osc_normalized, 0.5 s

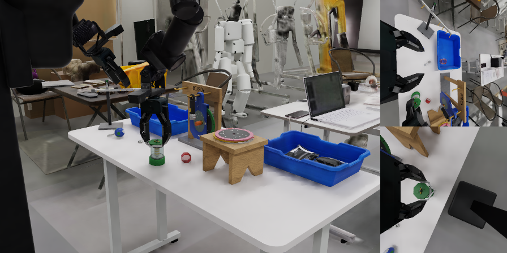R 328 -17 85, 0 -2 -100, -39 92 -2, 66. L 361 235 255, 55 -3 -83, -7 -100 -1, 75. Camera -436 -1059 540, 64 71 -30, 75 -67 -1

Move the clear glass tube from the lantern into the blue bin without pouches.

[0.000, 0.002, 0.152, 0.001, -0.001, -0.002, 0.53, -0.072, -0.368, -0.248, 0.004, 0.024, -0.037, -0.42]
